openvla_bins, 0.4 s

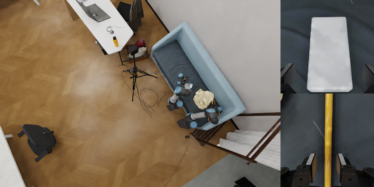R 1358 315 2569, 0 18 98, 95 32 -6, 28. L 872 -214 2555, 59 36 73, -36 92 -16, 85. Camera 3077, 0 -18 -98

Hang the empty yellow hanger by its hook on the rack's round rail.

128 128 131 128 128 128 83 128 128 128 128 128 128 255
